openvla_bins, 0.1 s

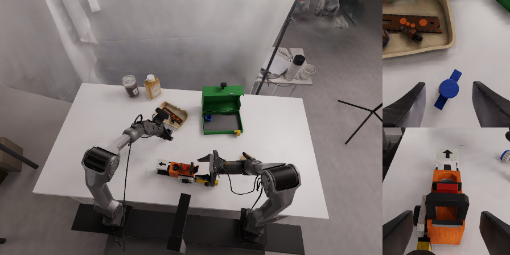R 38 186 991, -89 11 45, 15 -86 50, 69. L -127 15 1111, 37 6 93, 76 55 -34, 45. Camera 1059, 1 -51 -86

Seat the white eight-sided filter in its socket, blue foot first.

128 128 128 128 128 128 179 126 126 125 128 128 131 116
